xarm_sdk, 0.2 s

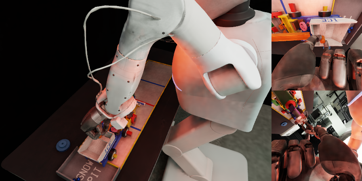R 369 46 281, -34 68 -65, -89 -45 0, 25, tips -52 -76 196, -49 -109 197, -28 -77 96, -8 -81 90, 9 -89 81. L 382 350 138, -12 8 -99, 74 68 -3, 14, tips -49 82 192, -48 104 192, -29 79 95, -10 81 91, 9 87 82. Camera 94 682 765, 27 -68 -68, -93 -36 0
right.set_servo_cartesian([368.7, 45.8, 281.3, 179.9, 49.6, -63.5])
right.set_gripper_position(225)
right.move_thumb(-52.0, -75.8, 196.4)
right.move_index(-48.5, -108.5, 196.6)
right.move_middle(-28.0, -76.6, 96.3)
right.move_ring(-8.0, -81.2, 89.5)
right.move_little(9.5, -88.5, 80.6)
left.set_servo_cartesian([382.3, 350.1, 138.0, -178.0, -8.3, 132.3])
left.set_gripper_position(122)
left.move_thumb(-48.9, 81.6, 191.9)
left.move_index(-48.5, 104.4, 192.4)
left.move_middle(-28.7, 78.6, 95.2)
left.move_ring(-9.9, 81.1, 91.5)
left.move_little(8.7, 87.4, 81.7)

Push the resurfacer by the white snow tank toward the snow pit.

right.set_servo_cartesian([368.7, 45.8, 281.5, 179.9, 49.6, -63.5])
right.set_gripper_position(246)
right.move_thumb(-51.7, -76.5, 196.1)
right.move_index(-48.2, -107.8, 196.4)
right.move_middle(-28.1, -76.6, 96.3)
left.set_servo_cartesian([382.3, 347.6, 136.1, -179.2, -9.9, 132.4])
left.set_gripper_position(0)
left.move_index(-48.4, 104.2, 192.3)
left.move_ring(-9.8, 81.0, 91.6)
left.move_little(8.6, 87.5, 81.6)
